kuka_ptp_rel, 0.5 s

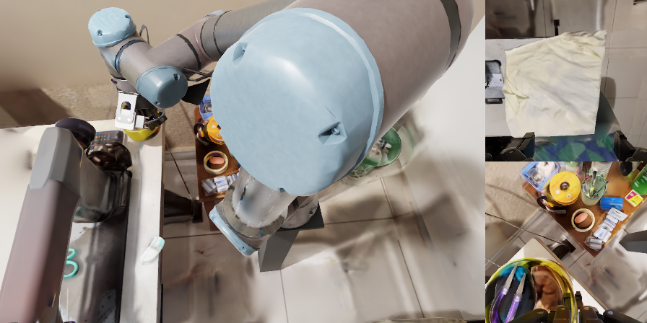R joints 38 -99 134 -129 -90 -96, 335 -488 106, 5 -5 -100, -70 71 -7, 7. L joints 71 -126 113 -102 -81 -15, 376 337 413, 46 1 -89, 2 100 3, 87. Camera 142 14 765, -4 -49 -87, -99 10 -1

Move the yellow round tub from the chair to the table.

R: PTP_REL {A1 0.55, A2 3.83, A3 1.57, A4 -5.41, A5 -0.03, A6 0.55}
R: GRIP(0.2)
